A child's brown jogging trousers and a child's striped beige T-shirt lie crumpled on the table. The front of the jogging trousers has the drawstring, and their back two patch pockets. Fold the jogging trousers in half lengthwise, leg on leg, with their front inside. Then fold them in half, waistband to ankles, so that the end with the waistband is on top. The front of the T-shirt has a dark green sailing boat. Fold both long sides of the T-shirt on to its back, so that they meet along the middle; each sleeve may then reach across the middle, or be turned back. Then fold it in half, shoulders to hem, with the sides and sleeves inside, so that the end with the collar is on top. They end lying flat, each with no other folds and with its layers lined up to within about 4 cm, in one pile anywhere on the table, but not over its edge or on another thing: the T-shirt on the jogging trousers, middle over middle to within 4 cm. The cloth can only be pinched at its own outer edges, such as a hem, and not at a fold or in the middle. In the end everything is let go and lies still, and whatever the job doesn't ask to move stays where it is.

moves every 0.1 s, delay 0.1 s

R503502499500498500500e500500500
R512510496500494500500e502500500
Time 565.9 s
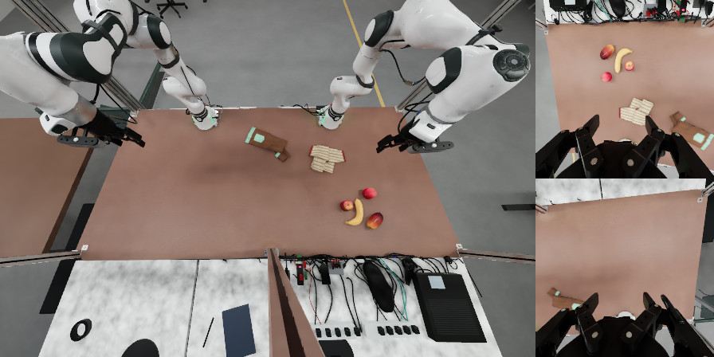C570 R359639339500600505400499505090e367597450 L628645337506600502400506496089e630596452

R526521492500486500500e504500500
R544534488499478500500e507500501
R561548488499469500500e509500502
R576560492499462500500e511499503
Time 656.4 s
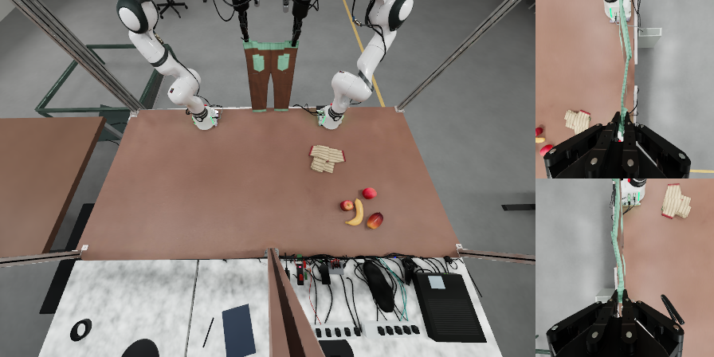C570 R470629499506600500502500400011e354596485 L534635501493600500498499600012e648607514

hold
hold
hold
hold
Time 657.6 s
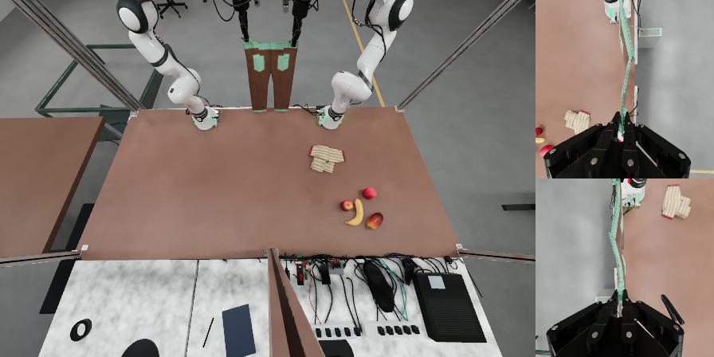C570 R470629499507600500502500400011e354596485 L533635500493600500498499600012e648607514

hold
hold
hold
hold
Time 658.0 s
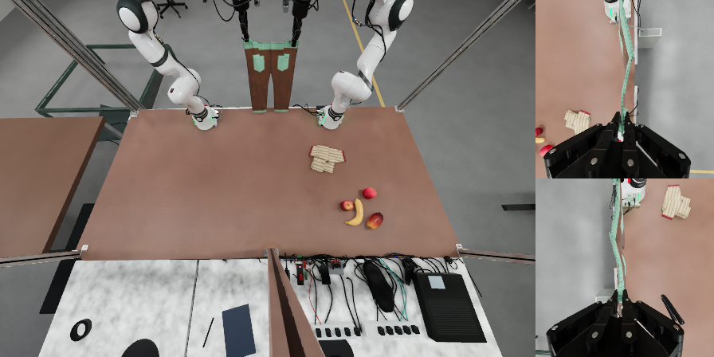C570 R470629499507600500502500400011e354596485 L533635500493600500498499600012e648607514

hold
hold
hold
hold
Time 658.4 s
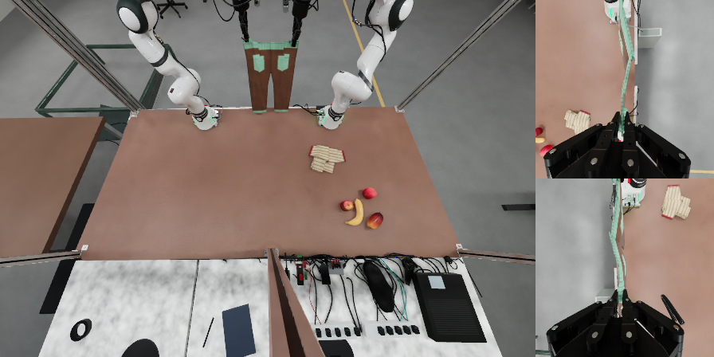C570 R470629499507600500502500400011e354596485 L533635500493600500498499600012e648607514

hold
hold
hold
hold
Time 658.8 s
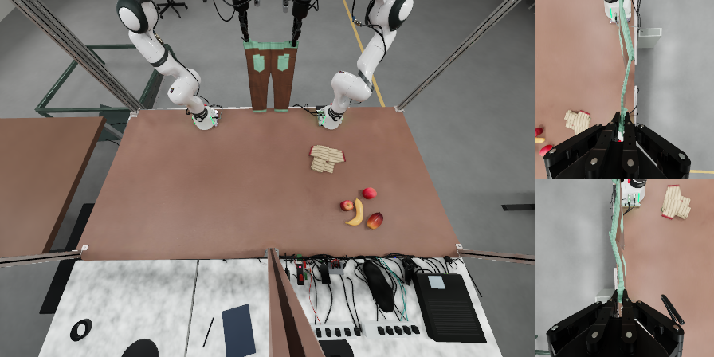C570 R470629499507600500502500400011e354596485 L534635500493600500498500600012e648607514

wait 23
R499510496 L501510495
R499519491 L502519491
R498528482 L502529481
R497533474 L504534474
R496530467 L505531467
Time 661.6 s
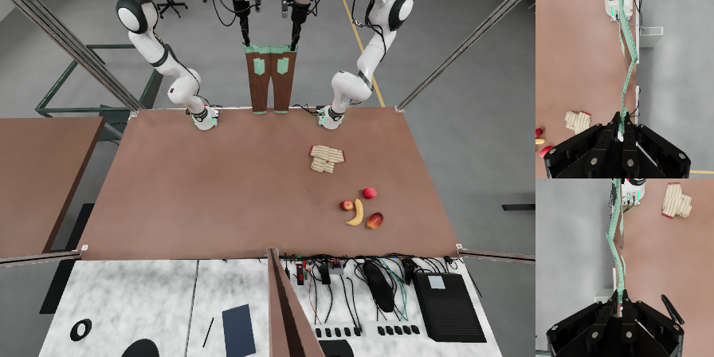C570 R471634495506600500502500400011e353596485 L533640497494600500498500600012e648607515

R495527462 L506527462
R496522459 L506522459
R496520458 L506519459
R497519459 L505519459
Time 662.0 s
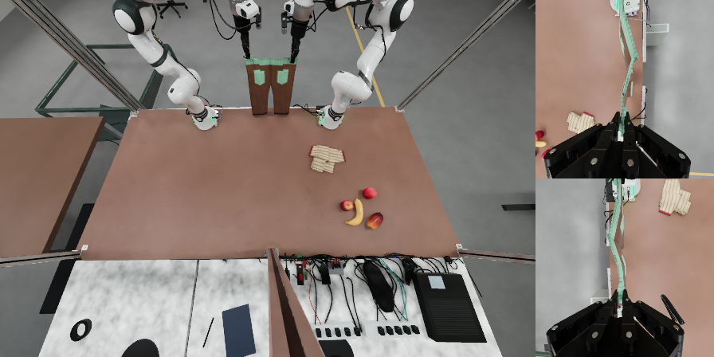C570 R471642484506600501502500400011e350597485 L533649485494600499498501600012e649608515

R497520459 L504519460
R498522461501500499490 L503522461502499500490
R498524462 L503524462503499500490
R498525462502500499490 L502525462504499500490
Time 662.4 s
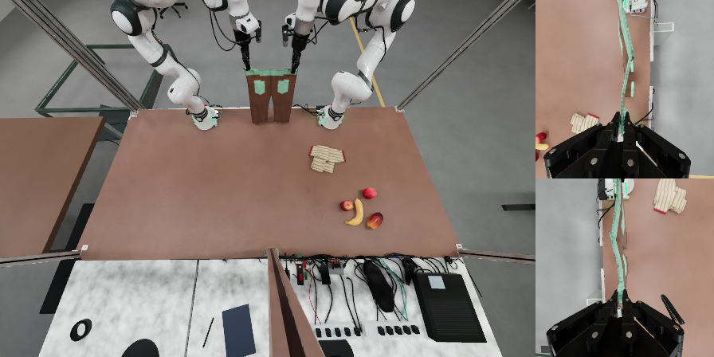C570 R471648470506600501503501400011e350597484 L534655472493600499498501600012e649607514

R498526462 L501526463504500500490
R498525463502500500490 L500526463505500500490
R498525463 L498527464505500499490
R500527464503500500490 L497529465507500499490
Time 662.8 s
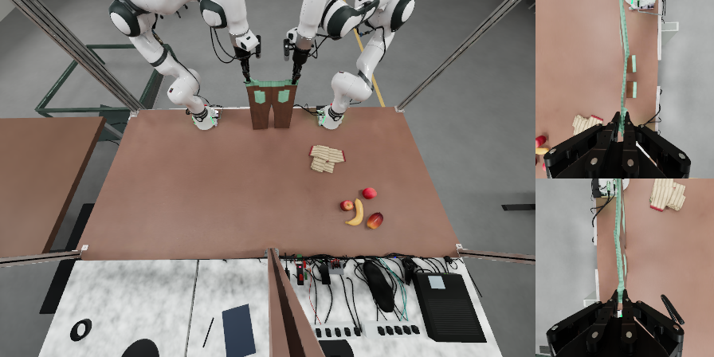C570 R470656458507600504503504400011e350597483 L536662460492600500498500600012e648606514

R502528465504500500490 L496530466508500499490
R504531466506500501490 L496532467509500499490
R505533467507500501490 L496532468510500498490
R507534468508500502490 L496533469511500498490
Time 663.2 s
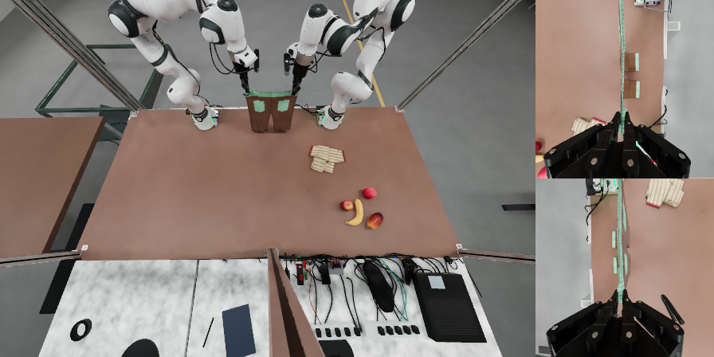C570 R469664446508599507503506400011e351596482 L536671449491600505498495600012e644603510

R509534469509501501490 L495533470511500498490
R510534470510501501490 L494534469511500499490
R511534471510501501490 L494534469511500499490
R511534471511500501490 L495534469511500499490
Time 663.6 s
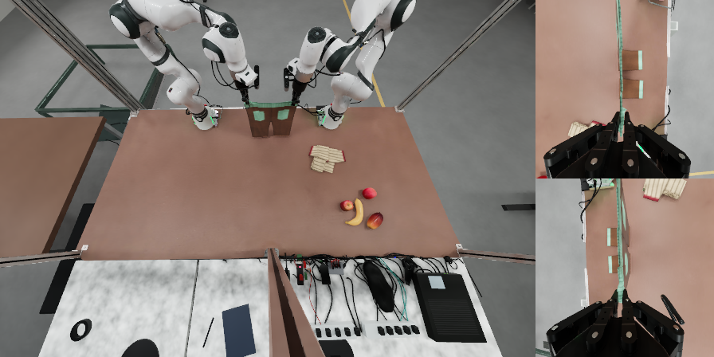C570 R468674435507599512503512401011e356595477 L537681439492599512499488599012e639599502

R512533471511500500490 L495534469511500499490
R512534472510501500490 L495534470510500499490
R512535472509501500490 L494535471509500498490
R513535473509501501490 L494535472509500498490
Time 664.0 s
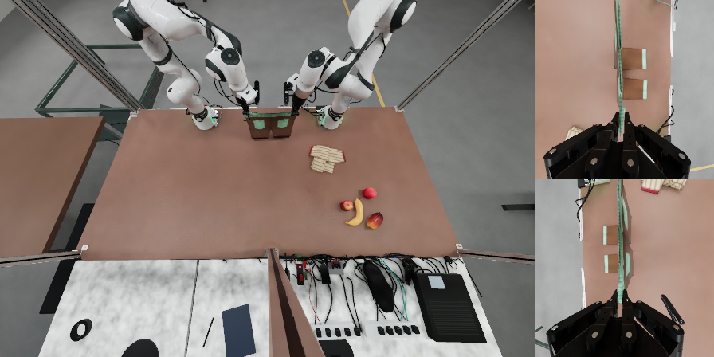C570 R468685425507598519504519402011e363594472 L537690429491598519499481598012e633596492

R514535474509501501490 L493534472509500499490
R514535473509501500490 L492533471509500499490
R515535471508501500490 L492532470509500499490
R515535470508501500490 L491532469509499499490
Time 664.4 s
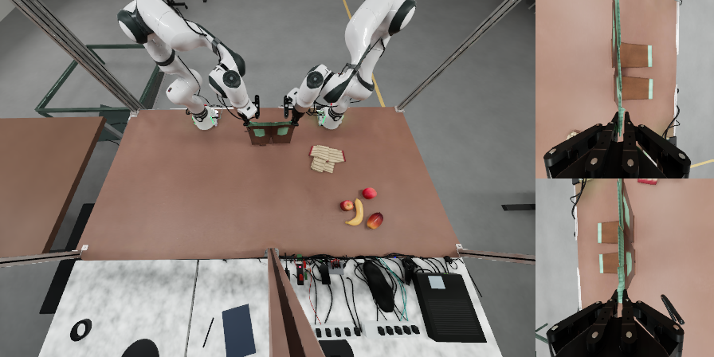C570 R468695416506597525504525403011e370594466 L538701420492597524500476597012e627594481

R516536470508501500490 L490533468509499499490
R516536469508501500490 L490534468509499499490
R516537469508501501490 L490535468509500499490
R516537468509501501490 L490535468509500499490
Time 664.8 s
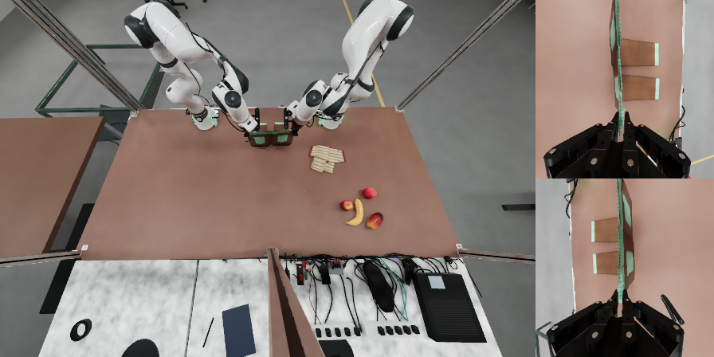C570 R468706407506595529504529404011e379596459 L539710411492595529499471596012e622594469

R517538468509501500490 L489535468509500499490
R517539468508501500490 L489536468509499499490
R516539468508501500490 L490537468509499499490
R516539468508501500490 L490537467509499499490
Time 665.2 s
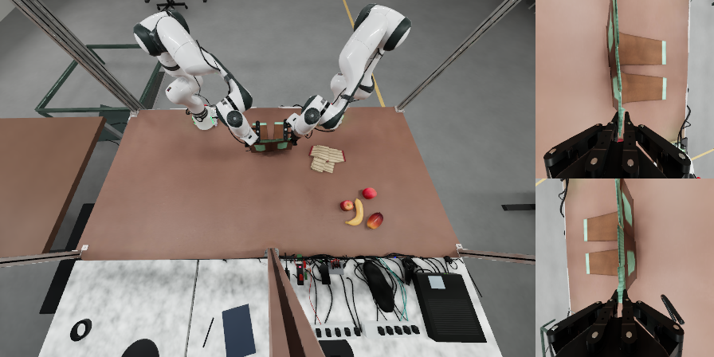C570 R468716397506594534504534406011e389599451 L539719402492594534500466594012e617597456

R517539468508500500490 L491538467509500499490
R516540468509500500490 L491538467509500499490
R516540469509500500490 L491539467509499499490
R515540470510501500490 L491539467509499499490
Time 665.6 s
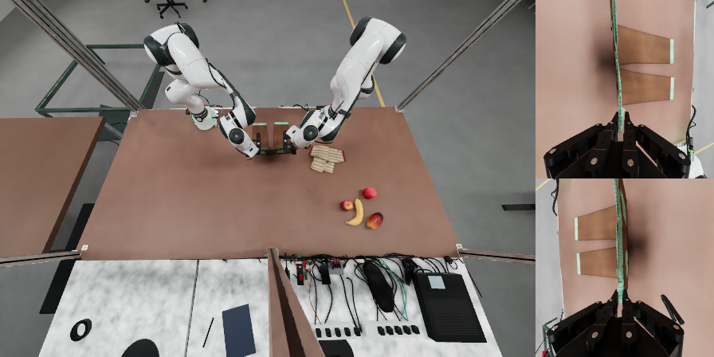C570 R468727387506592538504538408011e397605442 L539728393492592539500461592012e613602443

R515539471509501500490 L491539469509499499490
R515529480508501500490 L492530478508499499490
R515526483508501500490 L492527482508500498490
R515523486508500500490 L494524485508500498490
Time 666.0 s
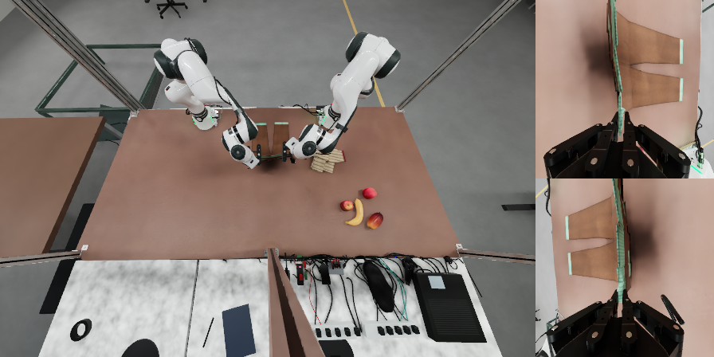C570 R469737378505591542504542409011e404613433 L538738384491590542500458591012e609608431

R515521487507500500490 L495521486507500498490
R514520489507501500490 L495519488507500498490
R514518492507501499490 L496518490507500498490
R513516494507501499490 L496517493507500498490
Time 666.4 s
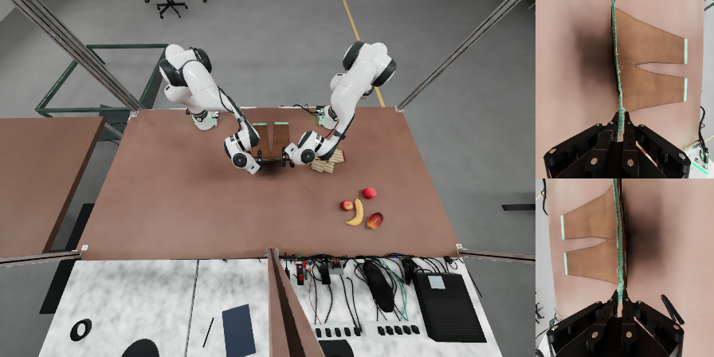C570 R469742374505590544504544410011e407619428 L538742379491589544501456590012e608613426

R513514496506501499490 L497515494506499498490
R513513497506501499490 L497515495506499498490
R514512498506501499490 L498514496506499498490
R513512499506501499490 L498514497506500498490
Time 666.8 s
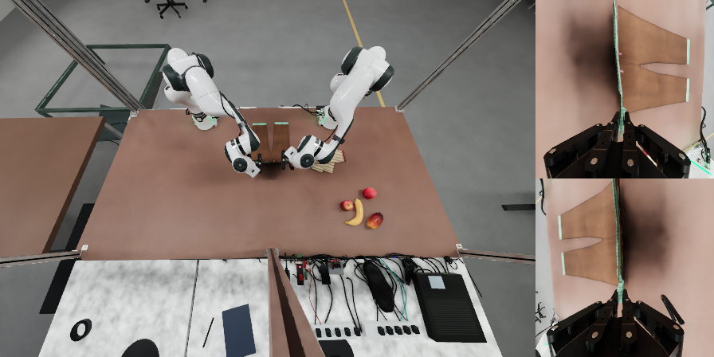C570 R469745371504589546504545411011e409622425 L538745376491589546500454589012e607616422

R513512499506501499490 L498513497506500499490
R513510501506501499490 L497511499505500499490
R513509503505501499490 L497510501505500498490
R513507505505501499490 L498508502505499498490
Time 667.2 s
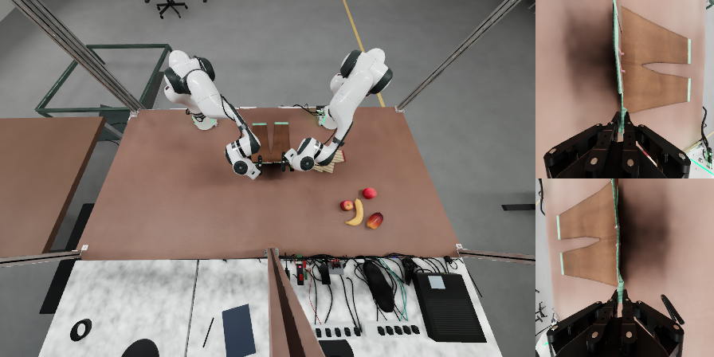C570 R469746369504589546504546411011e410624423 L538746375491588546501453588012e606617421

R513506506505501499490 L498507503505499498490
R513505506505501499490 L498507503505499498490
R512505506505501499490 L498507503505499498490
R511506504504501499490 L497507502504499498490
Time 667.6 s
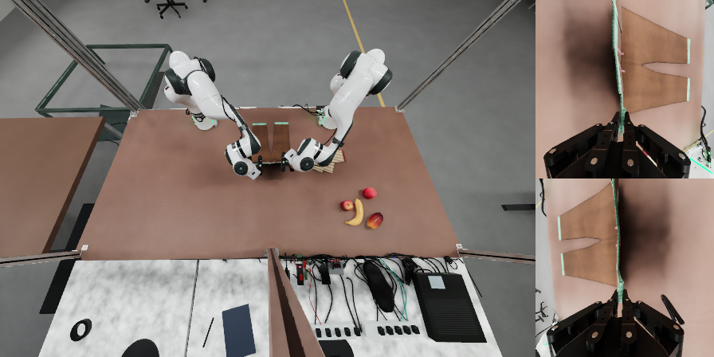C570 R470747370505588548504547412011e410625423 L538746375491587548501452588012e606618420

R507506502 L497506501503499499490
R504504501 L498504500
hold
R500497500 L500498501
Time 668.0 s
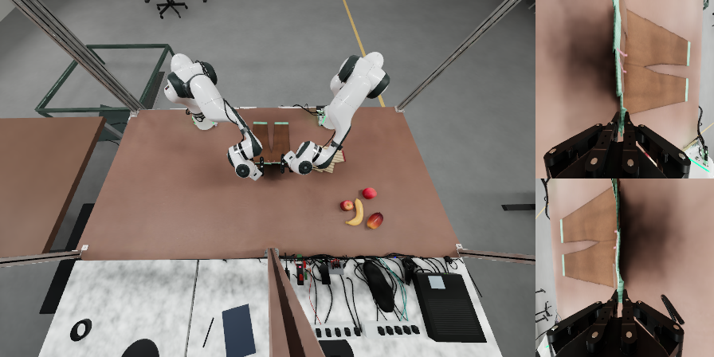C570 R472749370505586550504550413011e412628421 L537749375492586551500449586012e605621418

R500496501 L500497501
R499497501 L500497501
R499497502 L501497502
R499498502 L501498502
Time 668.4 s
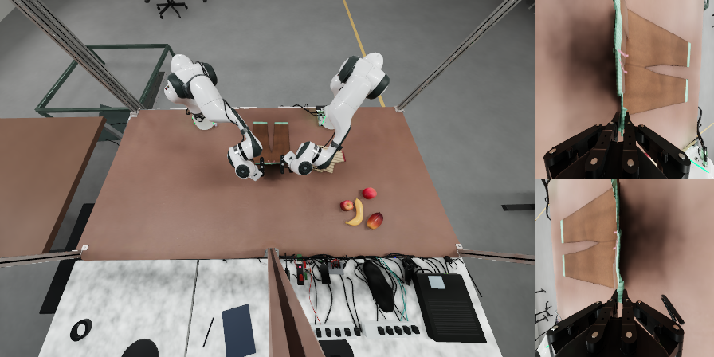C570 R473749370506586550504550414011e412628421 L537749375492586551500449586012e605621417

R499498502 L501498502
R499498502 L501498502
R499498502 L501498502
R499498502 L501498502
R499498502 L501498502
R498498502 L502498502
R498498502 L502499502
R498499502 L502500502
R498500502 L502500502
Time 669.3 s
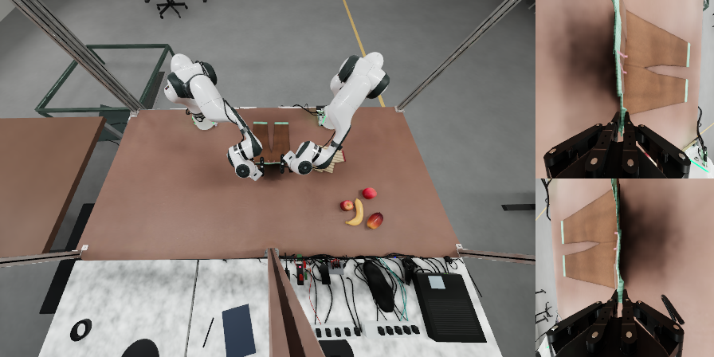C570 R473748370506586550503550413011e411628421 L537748375492586550500449586012e605621418

R498501501 L502501502
hold
hold
hold
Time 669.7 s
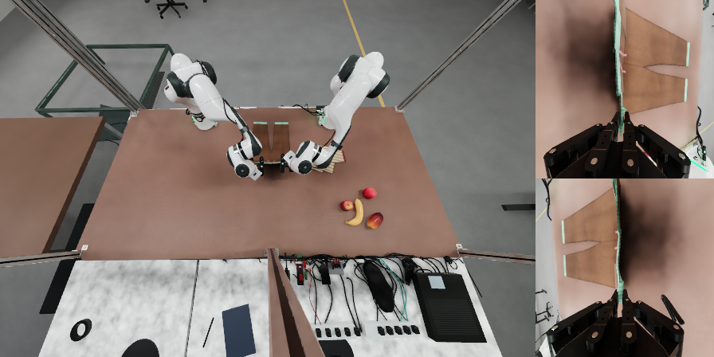C570 R472748371506586550503550414011e411627421 L537748376492586551500449586012e605621418

hold
hold
R501501498499499500527 L499501498499500500526
R501501499499499500527 L499501498499500500526
R500501499500499500527 L499501498499500500526
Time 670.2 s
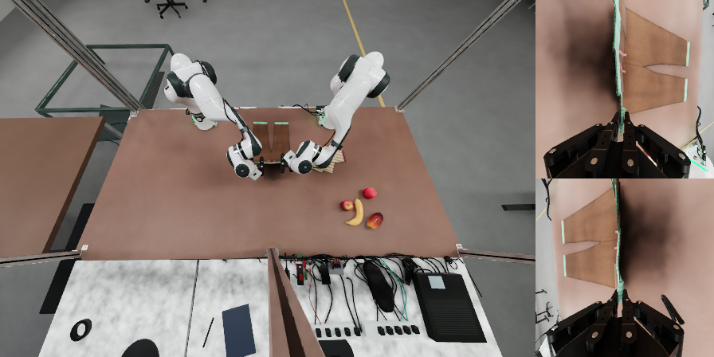C570 R472748371506586550503550414018e411627421 L537748376492586551500449586018e605620418

R500500499500499500514 L499500499499500500515
hold
hold
hold
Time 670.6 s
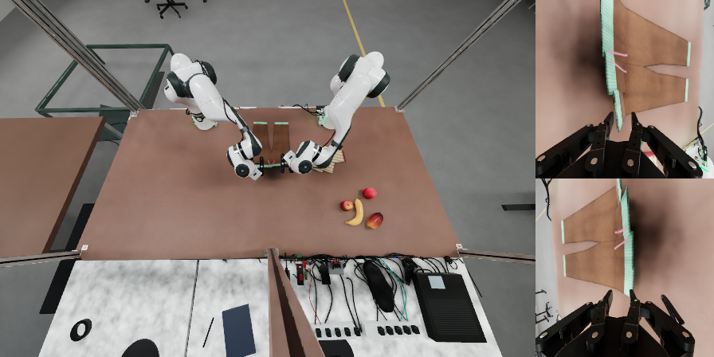C570 R472748371506586550503550414038e411627421 L537748375492586550500450586038e605620418

hold
hold
hold
hold
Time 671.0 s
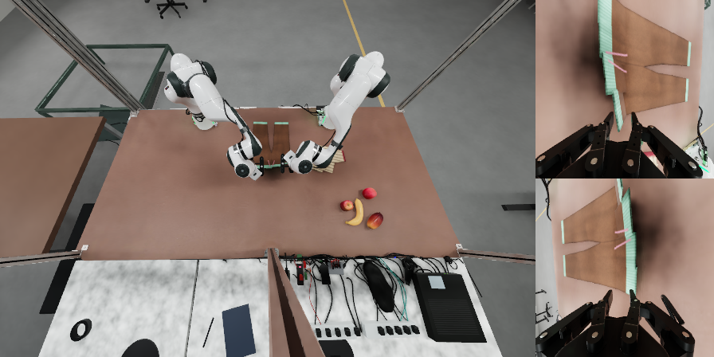C570 R472748371506586550503550414038e411627421 L537748375492586550500450587038e605620418

hold
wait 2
R500498498 L500498499
R499496497 L500496497
R499492495 L501492495
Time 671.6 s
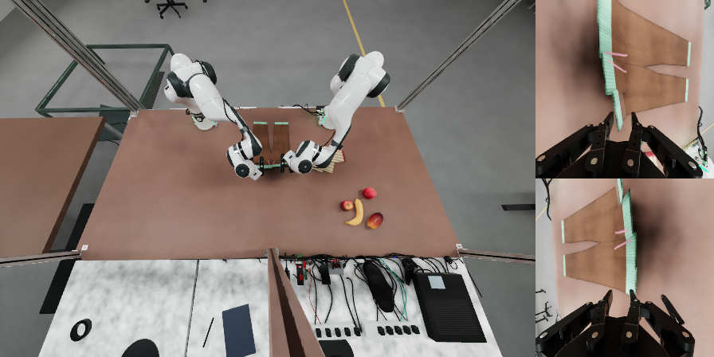C570 R473748370506586550504550413038e411627421 L537748375492586550500450587038e606620418

R499488493 L501488493
R501484491499503502500 L502484495500498498500
R503482490498505504500 L503481498499496497500
R507481490496509506500 L504480505498493495500
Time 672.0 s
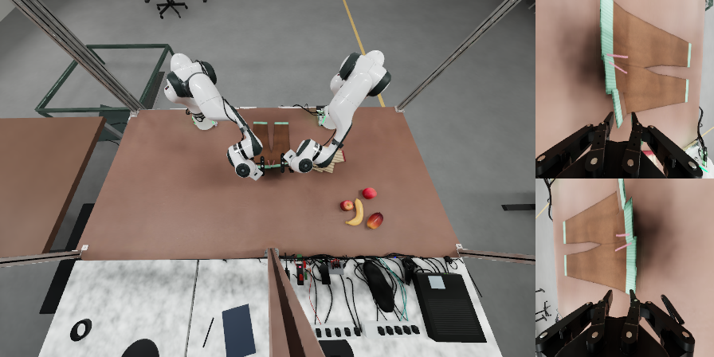C570 R474745369506587549504549413038e411627421 L537745374492587548498452587038e606619420

R512481492495512508500 L505479512497492494500
R519484496493515510500 L506483523496489493500
R524488499492518511500 L505487530494487492500
R530494501490520512500 L505492539492483491500
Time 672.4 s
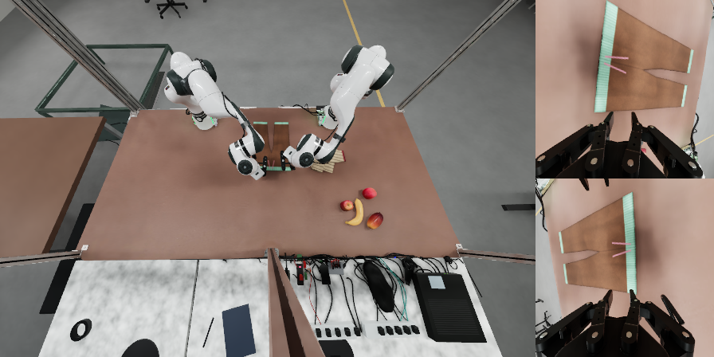C570 R478739366506589545492545411038e412626423 L537740377493589544487455588038e607614425

R533499503488522512500 L505495546490481491500
R534501503487524511500 L505496550490480491500
R533501503487525511500 L506496551489479492500
R532501503487526510500 L506496550489479492500
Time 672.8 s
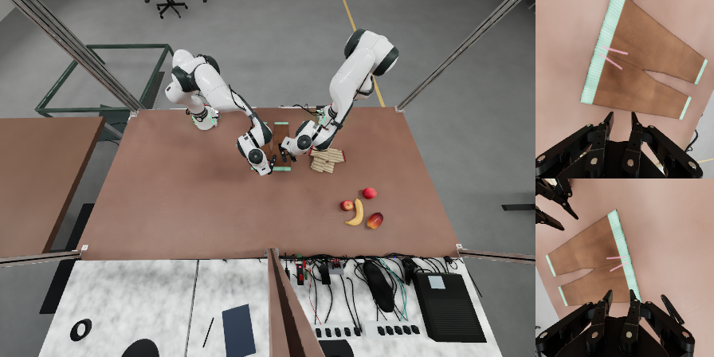C570 R490738368504594533469533411038e416625429 L537740389495594534466466588038e608606437

R531501503487526509500 L506495549489478493500
R531502502487526508500 L506495548489478494500
R532504502488527507500 L505495547489478494500
R533506501489527507500 L505496546490478495500
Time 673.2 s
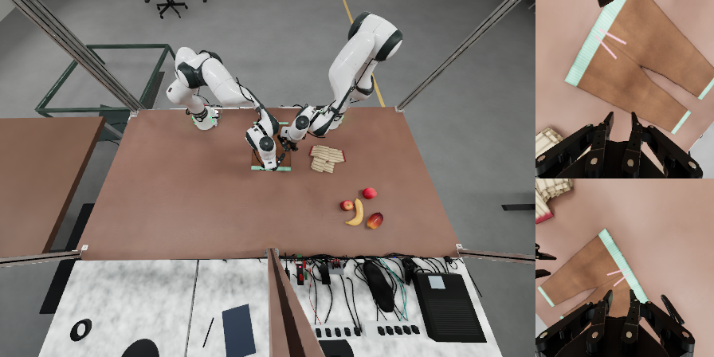C570 R501738370503598521445519418038e421625435 L538740405497597523445479581038e611599450

R535509500490528506500 L505496545491478495500
R538511498491528506500 L504497544492478496500
R541513496492529505500 L504497543492479497500
R543515495493529505500 L503497543494479497500
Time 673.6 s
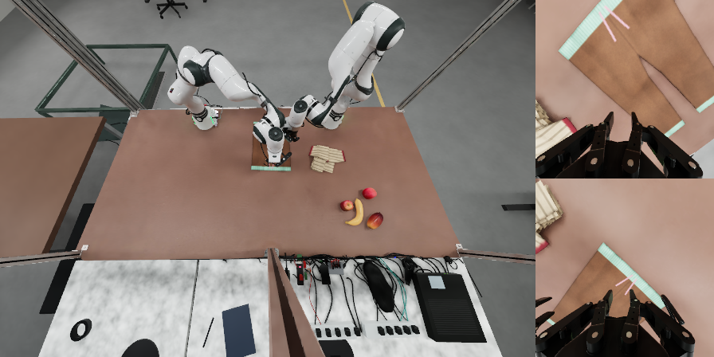C570 R511737374502599512424509435038e425627439 L539740419498599514426490567038e615596461

R544515495493529504500 L502498543495478498500
R545515495494529504500 L501498543495478498500
R546515497495529503500 L500498544496478499500
R544516498496528503500 L499498545497478499500
